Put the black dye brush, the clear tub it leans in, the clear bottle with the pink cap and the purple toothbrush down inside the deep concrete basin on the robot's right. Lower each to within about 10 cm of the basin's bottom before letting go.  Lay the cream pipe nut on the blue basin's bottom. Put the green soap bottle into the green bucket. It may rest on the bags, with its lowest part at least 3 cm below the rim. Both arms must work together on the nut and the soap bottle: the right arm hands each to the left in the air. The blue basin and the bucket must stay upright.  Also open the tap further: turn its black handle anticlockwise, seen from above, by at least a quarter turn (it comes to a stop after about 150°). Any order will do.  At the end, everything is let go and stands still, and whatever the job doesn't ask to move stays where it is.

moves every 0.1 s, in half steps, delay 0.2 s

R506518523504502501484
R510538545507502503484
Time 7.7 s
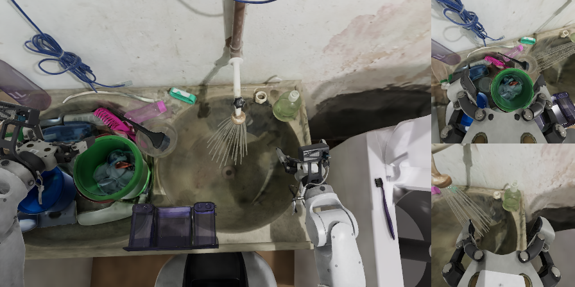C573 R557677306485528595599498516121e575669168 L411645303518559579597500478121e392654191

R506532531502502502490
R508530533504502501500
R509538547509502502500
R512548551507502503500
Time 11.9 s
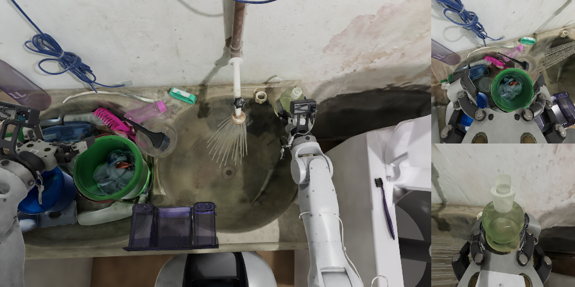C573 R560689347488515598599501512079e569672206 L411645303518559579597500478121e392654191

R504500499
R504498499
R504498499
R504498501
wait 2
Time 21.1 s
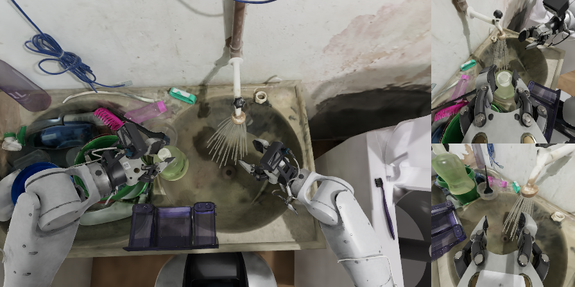C573 R519674298423528558562505579066e597663188 L468651290576542550555501416031e392654192

R516518540491516494500 L439496499500486500490
R517520546491518494500 L425496500498482502490
R507508529495510497500 L455498500498490502490
R509510529495510497500 L457500498500490500490
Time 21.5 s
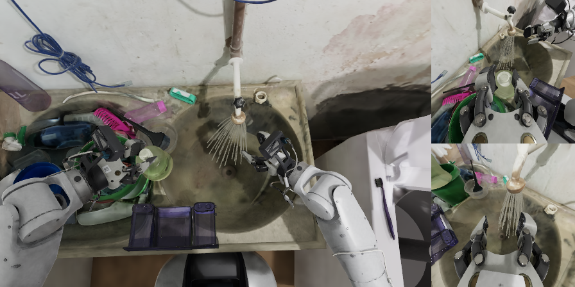C573 R521677304430533563568507573066e595665191 L459650290571541556562501421031e390652186

R516516540491514494500 L439498499500484500490
R517520546491516494500 L427498499498480500490
R507508529495510497500 L455500498498488500490
R509510527495510497500 L455500498500488500490
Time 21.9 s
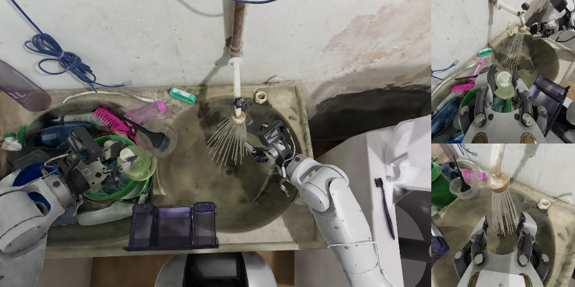C573 R525681313439541568577508564066e592666196 L445648290564542564570502429031e389651179

R515516538493516495500 L439498499500482500490
R517520546491518494500 L427498501500478500490
R506510529495510497500 L455502500500488500490
R508508531495510497500 L455510500498486500490
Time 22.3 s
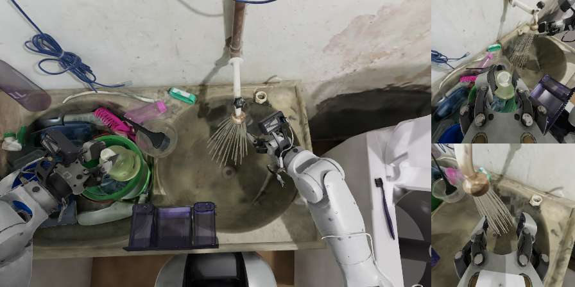C573 R528685320448547572583508555066e588667201 L434648291556542571578502437031e390650174

R518518543491516494500 L437516502498478500490
R517518546491518494500 L433518500498476500490
R512516544491516494500 L461540499500486498490
R512518544491516494500 L486564499
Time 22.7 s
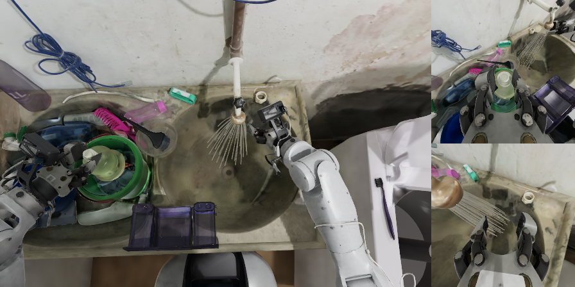C573 R532688328458553574589507545066e584667207 L423649291547542578585502448031e392651169

R515516548491518494500 L493580497498496498490
R507508529495510497500 L497550496
R509510535495512495500 L502548498
R522524551488520492500 L502562500
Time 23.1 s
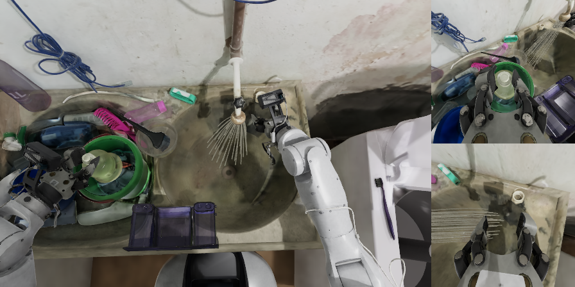C573 R536692336470560574594506534066e579667215 L418660291542541581588502453031e398654165

R512516543491514496500 L502558498
R504506530495508497500 L504544497
R504508522495508497500 L502540498
R504506520497508496500 L504530497498502498540
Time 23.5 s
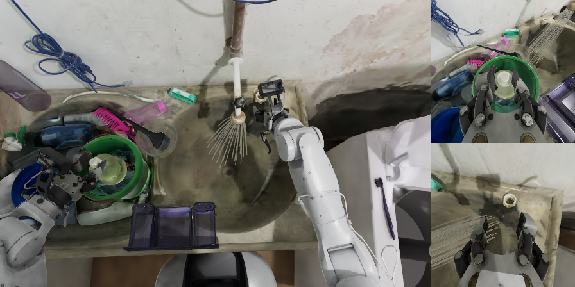C573 R539696344480565573597503523066e575665222 L418670291542541581588502453031e402656164

R503506516497506496500 L502514498498500498540
R502504512 L499482492498500500533e480486493
R502502510498502500500 L496462489498500500513e474480491
R501502508498502500500 L494460489
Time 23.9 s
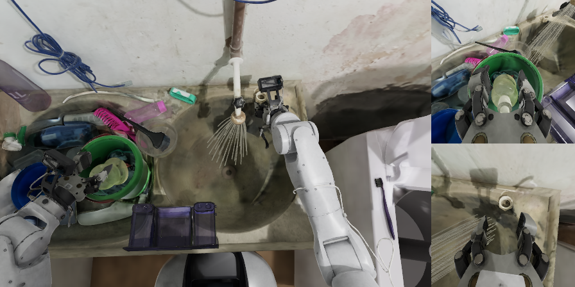C573 R540697348485567573598502518066e573663226 L418673291543541580588501453062e403657164

R499500504 L497480493
R501500504 L497484493
R501502504500502498500 L497482493
L497480494
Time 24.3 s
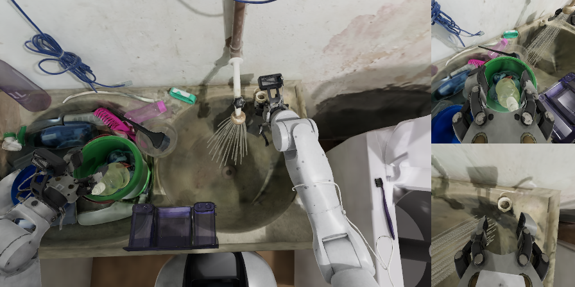C573 R541698349486568572598502517066e572663227 L418666289543541580588501453069e399654163

L497486494
R498500502 L497490494
L497492496
R498500502 L499492496
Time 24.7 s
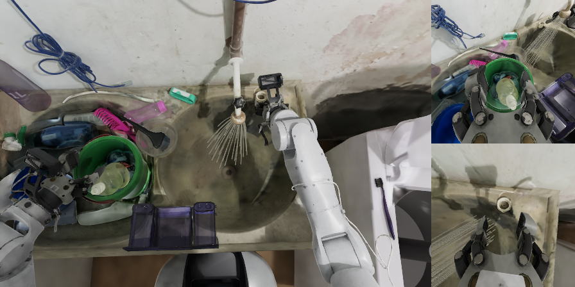C573 R541698349487568572599501516066e572662228 L417662289543541580588501453069e398653162

R500502502 L499492496
L497492496
L497496496
hold
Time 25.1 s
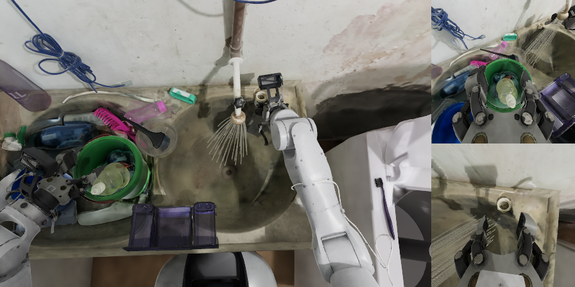C573 R541698350487568572599501516066e572662228 L417659288543541580588501453069e397652162

L500504498
L500504498
L500504498
hold
hold
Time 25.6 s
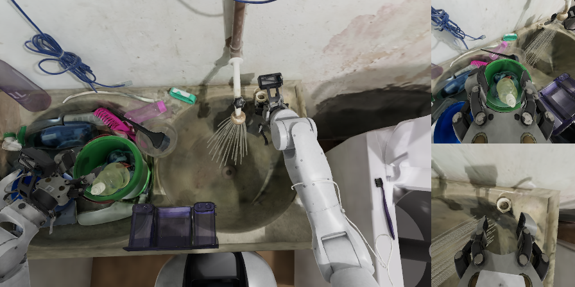C573 R541698350487568572599501516066e571662228 L417659288543542580588501453069e397652162

hold
R497516517500502500500
R496532533
R493540538
R493540540
R492534536
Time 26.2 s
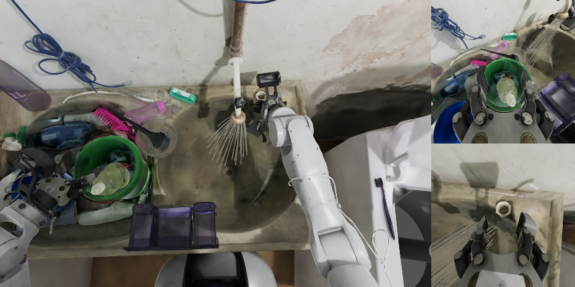C573 R541703354488568572599501516066e569660231 L417659288543542580588501453069e397652162

R493528530
R497514517498500500460
R499504504498500500460
R500504498498500500460
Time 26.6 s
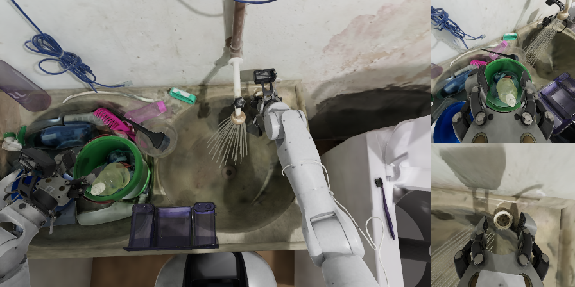C573 R540709361488568572599501516059e564656238 L417659288543542580588501453069e397652162

R500504498498500500460
R500504498498500500460
R500504498500500500460
R504478489
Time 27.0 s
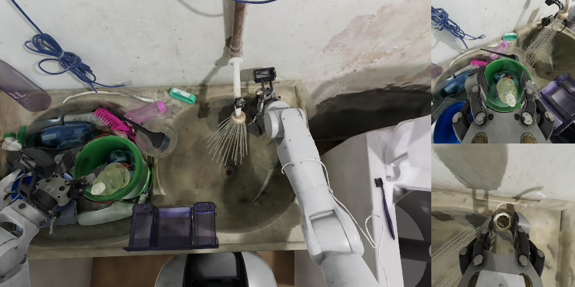C573 R540709361488568572599501516040e564655238 L417659288543542580588501453069e397652162

R510454478
R517434481
R521434482
R515460491
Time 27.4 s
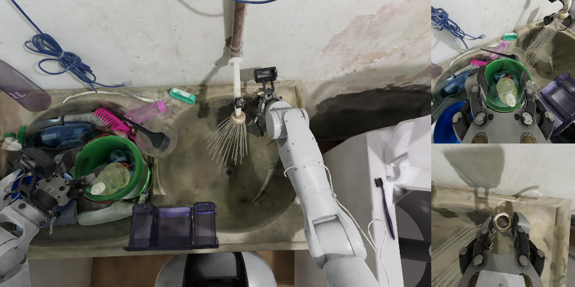C573 R540703358488569571599501516040e566657236 L417659288543542580588501453069e397652162

R508486499
R504498499
R504498501
R504496501
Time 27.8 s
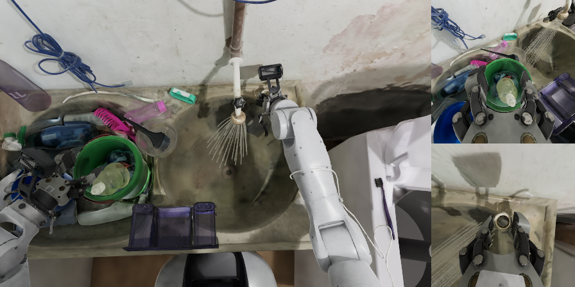C573 R541697356488568572599501516040e569658234 L417659288543542580588501453069e397652162

R504496501
R504498501
hold
hold
hold
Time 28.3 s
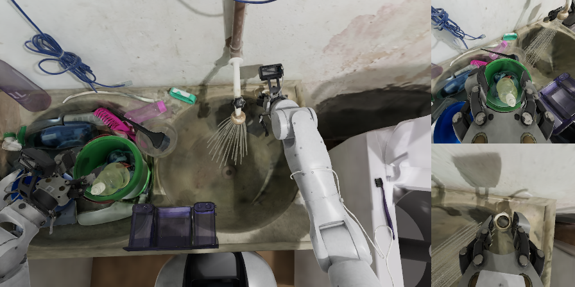C573 R542697356488568572599501516040e569658234 L417659288543542580588501453069e397652162

hold
R496494478504492501490 L520500500493504495486
R492488457507482503490 L541500500486508490486
R493488438509476502490 L555494502482512489491
R491486430511476504490 L559494501479514488500
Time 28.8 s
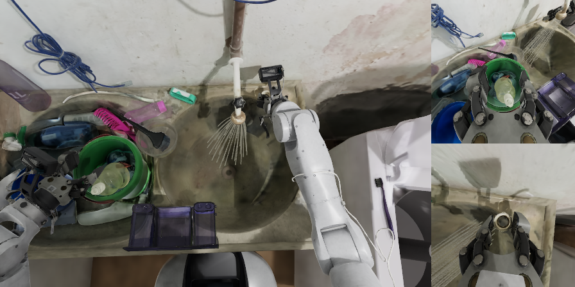C573 R541696354484567573598502520040e572660231 L419659287545544578587496452060e395651163

R491490443511480502490 L549494501486512490500
R487488443511480502490 L545498502486510490500
R480482437511478504490 L551498501482510489500
R482484438511480504490 L549496501484510491500
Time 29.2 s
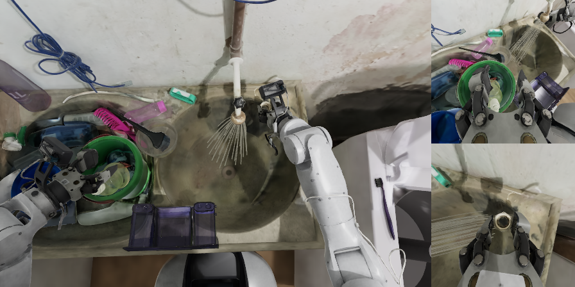C573 R538692341470560574593502536040e580665219 L430659287555550567582483446055e390649170

R477484441511480504490 L545496502484510491500
R472480440511480504490 L547498501484510489500
R468478439511480504490 L549496503484510489500
R482488461506488501490 L529498503491508494500
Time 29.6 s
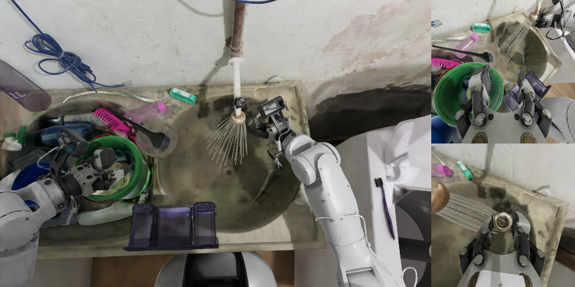C573 R533688329457552573586501550040e586666209 L440659287563554556577469444055e386648178

R479488463506488501490 L529496503491508494500
R467476453511484504490 L541498500484508489500
R459474445511482506490 L547496501484510489500
R475488464507490503490 L529496503491506494500
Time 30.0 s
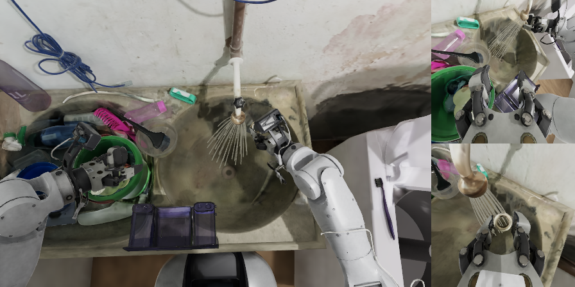C573 R527683320448547571580499560040e590666202 L448658287570555547571458443055e385648185

R473486466507490503490 L531494502491506494500
R461476456511486504490 L543496500486508488500
R454472448513484504490 L549496503483510487500e498492543
R469486465506488501490 L531498502491506494500e489484529
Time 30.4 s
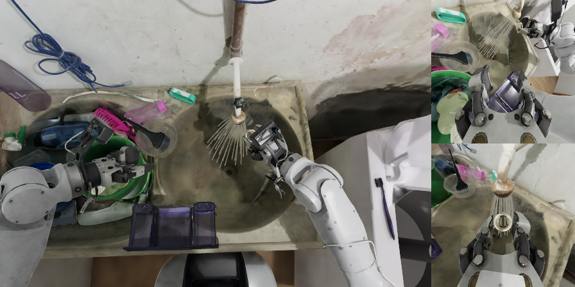C573 R522680313441541569575498566040e592666197 L454658287574555539566450444055e386648191

R467484467506488501490 L527498503491506496500
R456472461511488504490 L541496500484508491500
R444468453511484506490 L549494503483510487500
R466484470507490503490 L531496502490506492500e499490529
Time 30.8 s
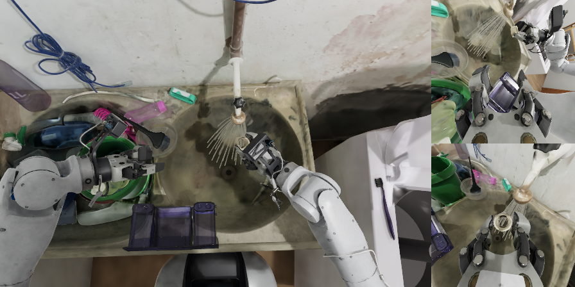C573 R514674304433534566568494573040e593666193 L463658286580553528559439447055e386647198

R467480474507490503490 L531498502490506492500e495486529
R453472466509488504490 L539498501484508493500
R446468463511486504490 L545496502484510491500
R462478472509490502490 L533494502490508492500
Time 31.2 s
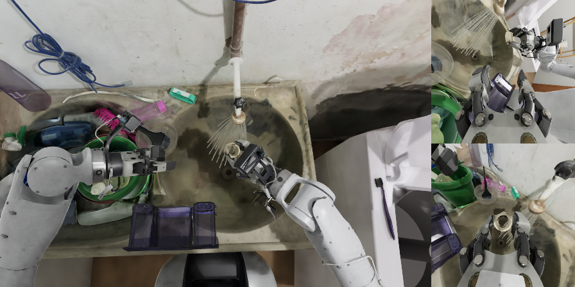C573 R506669297427528562562490577040e593666191 L471657286585550518552430450055e387647205

R468480480507492503490 L525498503491504494500e500490522
R468480482507492503490 L525498501491504494500e496486521
R470480483507492503490 L521500502493504495500
R475482486504494501490 L519498503495504495500
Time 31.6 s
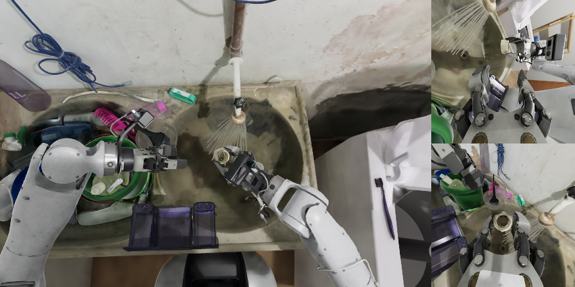C573 R498664292422523559557487581040e592666191 L477657286588546510545423454055e390647211

R480486490504494501490 L516496501495504497500
R482488491504496501490 L513498502495502497500e494488513
R487490494e487506498 L511498502e490484512
R486490492502496502490 L506500501498502498500
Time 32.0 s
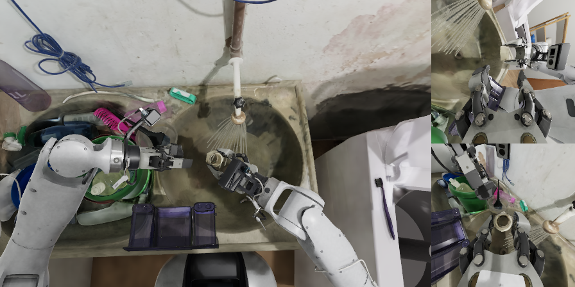C573 R494662289420520556554485583040e591667191 L481657286590544505542420456055e391647214

R489492494 L508498500
R489494496 L509498502498502498500
R489492494502498502490 L510498500496502499500
R491494496 L506498501e495490507
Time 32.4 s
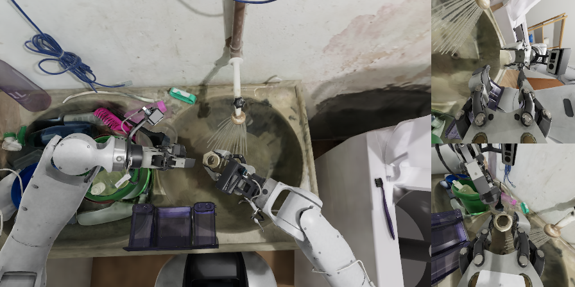C573 R492660288419519555553484583040e590668191 L482657286590543504540419457055e390645215

R495498497 Le493490503
R496498499
hold
hold
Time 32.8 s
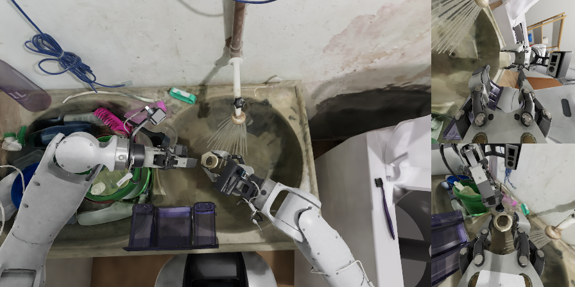C573 R491659288418518555552483584040e589668191 L483657286590543502540418459055e390644216

hold
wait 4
L519508503
L531514504
L533514502
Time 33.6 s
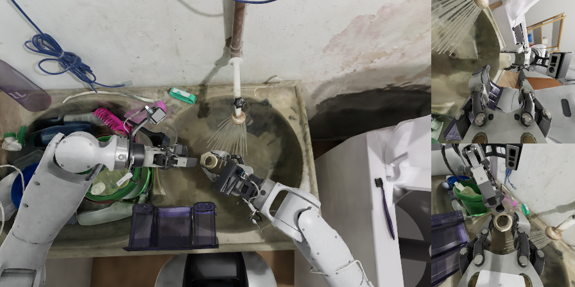C573 R491659288418518555552483584040e589668192 L484657287590543503540418458055e391644217

L527512503
L518508501
L514506499
L513506502
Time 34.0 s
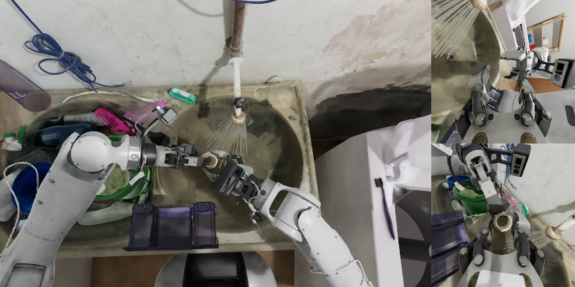C573 R491659288418518555552483584040e589668192 L490659287591542502539418458055e394646219

L512508500
L512508500
L512506500e499496506
L512506500e499496506
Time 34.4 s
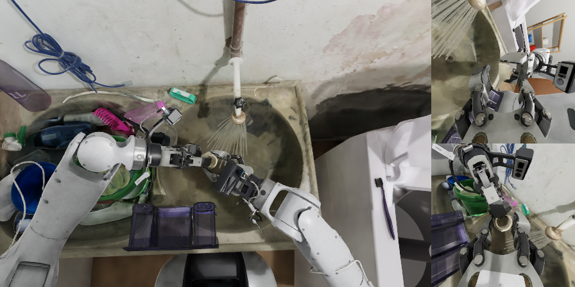C573 R491659288418518555552483584040e589668192 L492660287591542502539418458055e395647220

L506506501
L502504500500500500460
L500500500500500500460
L500502500500500500460
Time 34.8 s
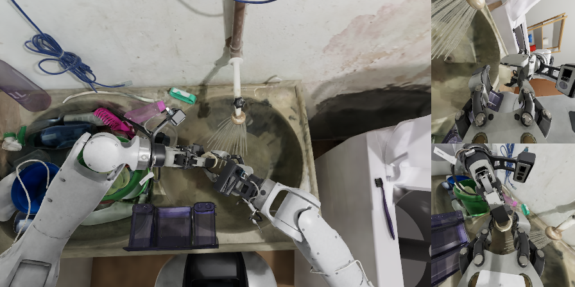C573 R491659288418518555552483584040e589668192 L494661287591542502539418458049e395647220

L500502500500500500476
L500502500500500500477
L500502500500500500477
hold
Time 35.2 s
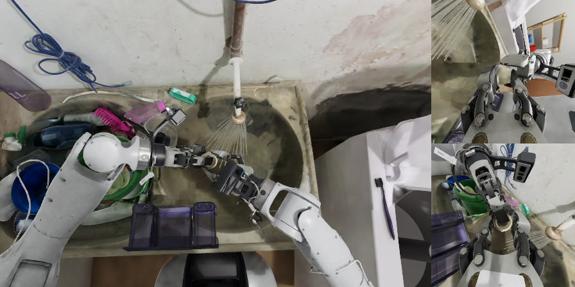C573 R491659288418518555552483584040e589668192 L494661287591542502539418458024e395647220

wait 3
R500500500500500500525
R500500500500500500525
R500500500500500500521
R500500500500500500505
hold
hold
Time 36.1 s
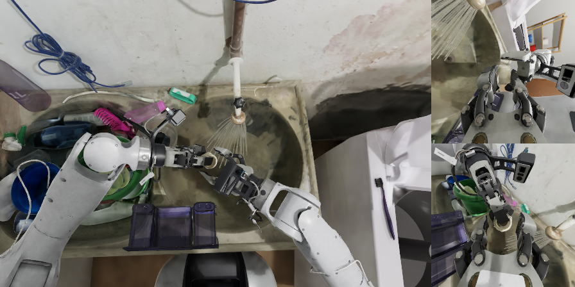C573 R491659288418518555552483584064e590668191 L494662288591542502539418458024e395647220

hold
R525494483 L486498499500498508490
R551490466 L471498499501494516490
R538498477 L478496500502496512490
R541508482495500495512 L475496499502494512490
R559506479493500495512 L463498499501492518490
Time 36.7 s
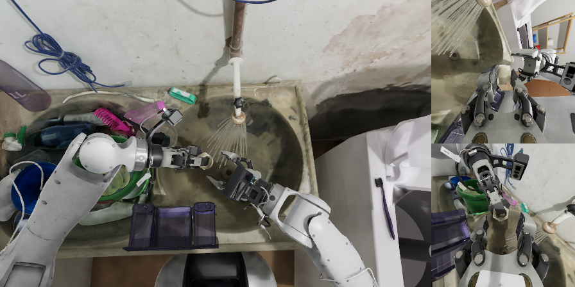C573 R496658284418517555552484584064e594665187 L491662287588548504545421459024e393645220

R573508478492502491507 L455496498504492520490
R546508485495500493500 L471494499502496512490
R545514492493502493500 L467496498502494512490
R561518491486502492500 L453498499503492518490
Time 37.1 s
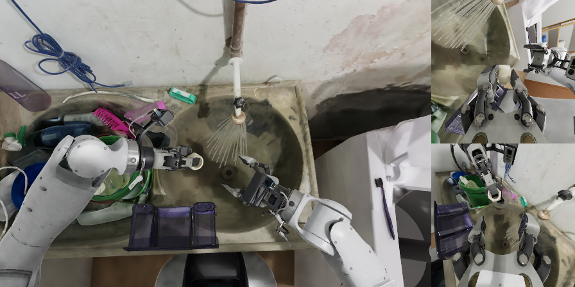C573 R506658280419522554552486584075e602659182 L485661287581557509556427461024e388641218

R573522490486502488500 L443496499504492520490
R548516495492502489500 L463496499500494512490
R548516493490504490500 L459496500500494512490
R561516489486504490500 L445498498501492518490
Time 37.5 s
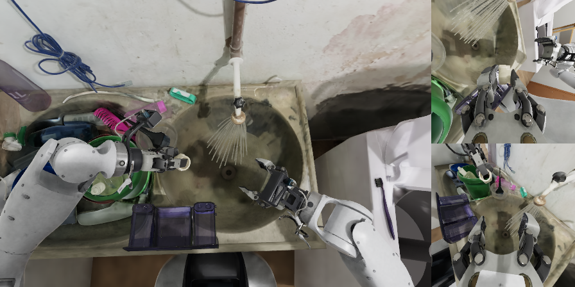C573 R517661279420530552552490585075e609653178 L476661287574566514565434464024e383636215

R573520488486506488500 L435496500504490520490
R547514491490504492500 L459496498502496512490
R547514489490504492500 L457500496500496512490
R561516487486506490500 L442500497501494516490
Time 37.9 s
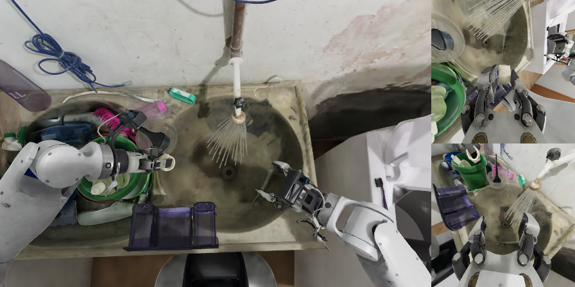C573 R529664277424539552554495584075e614646174 L466661286566573518574442467024e378631212

R573520486486508488500 L431498499503492518490
R547514491490506492500 L457500498502494512490
R547514491488508492500 L457502498500494510490
R563516486486510490500 L442502495501494514490e477456476
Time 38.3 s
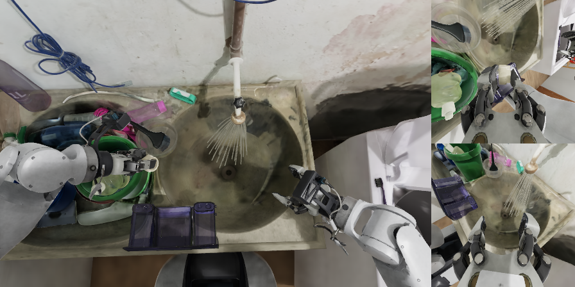C573 R540667274429548551557499582075e616641169 L455661286557579521581450469024e374626209

R572516484486512488500 L430500497501492516490e474448472
R547512489490508492500 L457500498502496510490
R547512489491508494500 L457502498502496510490
R562514484486512490500 L442504495500494512490
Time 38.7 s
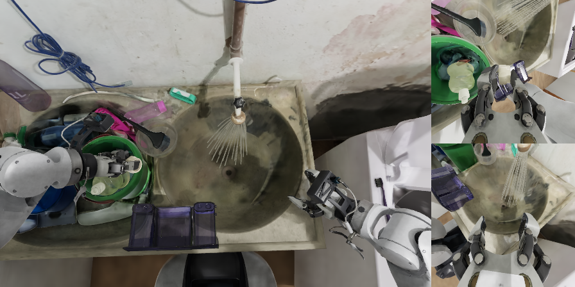C573 R550669272435556550562502578075e616638165 L445661285550583524586457473024e371619205

R574516484484516489500 L432502496501494514490
R547510489489510494500 L457502498500496508490
R549512489489510494500 L455502498501496508490
R562514482486514490500 L440504497502494512490
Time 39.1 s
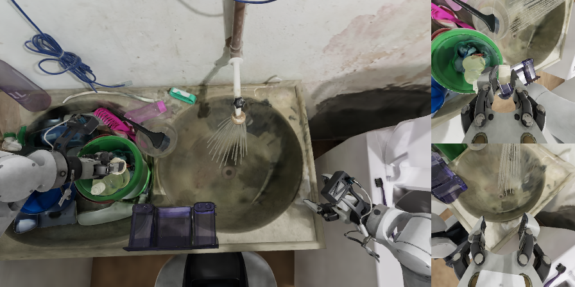C573 R561672269442565549568505574075e615636161 L435662285542587526590464475024e368613200

R574516480486518488500 L428506497501492514490
R544510488491512494500 L457504498500496508490
R544510488489512494500 L455506498500496508490
R559512481486516492500 L438508497500496510490
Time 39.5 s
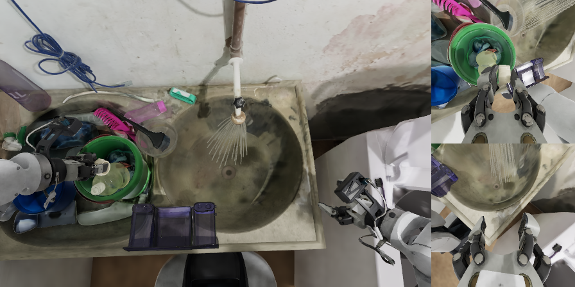C573 R573675266451573548575507566075e614634157 L423663284535590528593471478024e366606195

R570514481486518490500 L428508497500494512490
R567514479484520491500 L430512495500494512490
R569512477484520491500 L428514495500494512490
R565512478486518490500 L430514495500494510490
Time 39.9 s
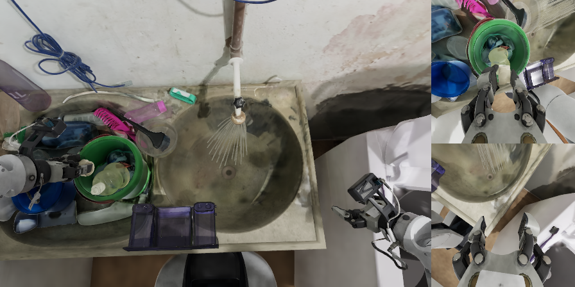C573 R585677262460580545582509557075e614633155 L411664284527591530596478481024e366599192

R563514478486520490500 L430516495500494510490
R565514476486522492500 L428518493500494510490
R563512476486520492500e509470492 L430518495500494510490
R561512476486520492500e515462493 L430520495498494511490
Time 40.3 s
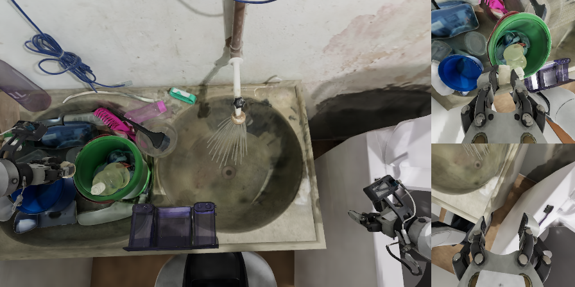C573 R597680258472587541589508544075e613631153 L397667284520593531597485484024e366592189

R562512474484518491500 L430522495500494510490
R558512475484518491500 L432520494500494510490
R557510477486520492500 L431524492500494508490
R557512477486520492500e512468500 L434526496500496508490
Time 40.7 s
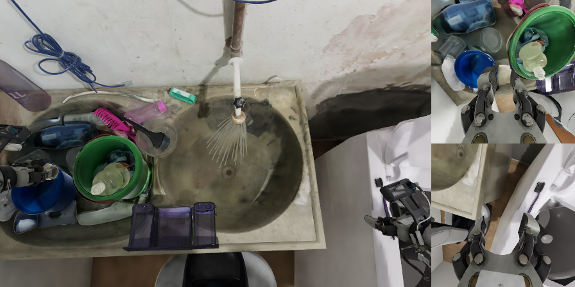C573 R609682254481591536595507531075e615627152 L385670283513594532599491487024e366589188

R555510478488518492500e514464501 L438526495498496509490
R534506484491510496500 L463516497
R526506487493510497500 L471514497501498504490
R528506489493510497500 L469514498
